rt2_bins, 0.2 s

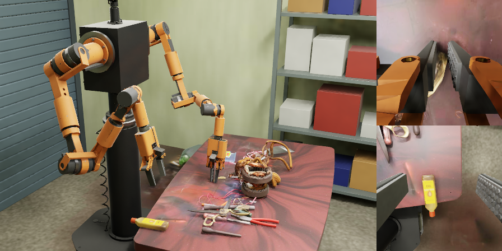R 370 -417 226, 25 -2 -97, -6 -100 0, 73. L 440 57 17, -3 -17 -98, -99 14 0, 13. Camera 938 -1681 939, -32 88 -34, 94 34 0

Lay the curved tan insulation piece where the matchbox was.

0 128 128 128 128 128 128 0 128 128 131 128 129 129 216
